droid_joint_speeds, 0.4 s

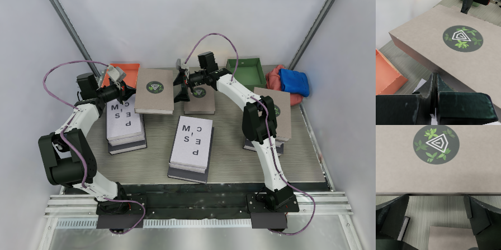R joints 27 139 124 -22 -62 -32, 467 88 168, -5 96 -28, 100 5 -2, 92. L joints 11 93 64 1 56 29, 447 266 202, 65 -71 -26, -75 -66 -6, 0. Camera -112 24 853, 50 1 -87, -1 -100 -2

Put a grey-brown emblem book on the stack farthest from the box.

[0.44, 0.18, 0.23, 0.44, 0.19, 0.39, 0.00, 0.71, -0.48, -0.49, -0.04, 0.23, 0.06, 1.00]
